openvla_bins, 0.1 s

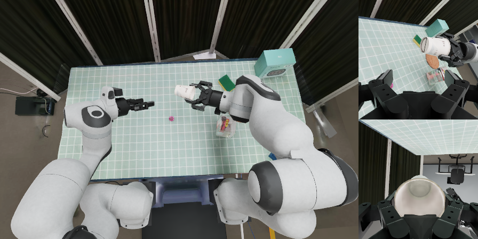R 48 -125 952, -92 -25 31, -33 91 -23, 66. L -142 -77 898, 76 -21 62, 65 20 -73, 85. Camera 1127, 0 -30 -95

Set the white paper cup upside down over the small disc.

128 131 124 128 120 131 198 132 126 129 123 139 120 255
